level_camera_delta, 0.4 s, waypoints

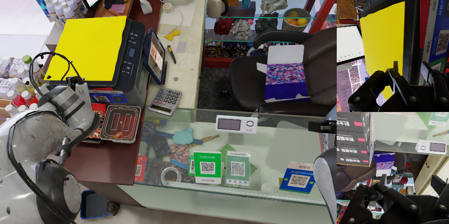R 389 719 322, 5 87 49, -100 2 7, 89. L -444 837 603, 8 55 83, -6 84 -55, 50. Camera 1104, -9 87 48, 99 11 0

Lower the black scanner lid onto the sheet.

L497486453501500499524
